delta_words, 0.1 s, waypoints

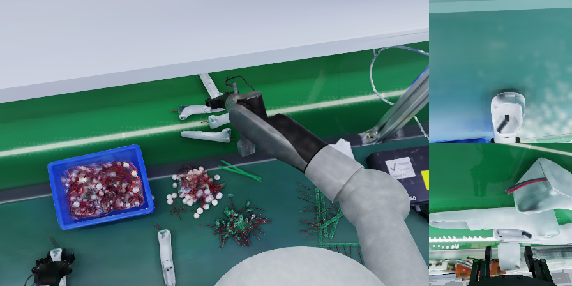R 13 1027 562, -30 78 55, -92 -8 -39, 50. L -400 1044 117, -16 70 70, -98 -6 -17, 27. Camera 1073, 0 93 38, 100 0 0

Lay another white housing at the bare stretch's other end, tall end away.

R right 1 up 1 tipleft 1 close 40 L right 0 tipright 1 open 20
